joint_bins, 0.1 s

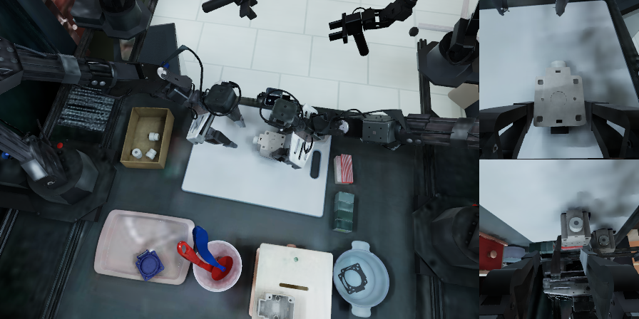R joints 38 2 40 -78 35 115, -150 -76 107, 14 75 -65, -97 22 4, 43. L joints -24 15 27 40 14 -51, -164 22 56, -10 -61 -79, -99 16 1, 53. Camera 153 -24 769, -34 -5 -94, -15 99 0

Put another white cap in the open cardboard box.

126 135 124 119 124 138 176 128 128 128 128 128 128 168
